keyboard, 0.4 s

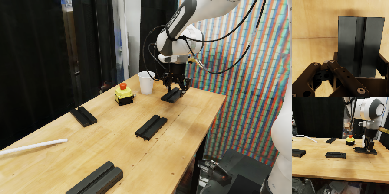R 144 448 865, -1 100 -3, 83 -1 -55, 64. Camera 508, 0 47 88, 100 0 0

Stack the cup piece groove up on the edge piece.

> a56 r4 s92 e2 x20
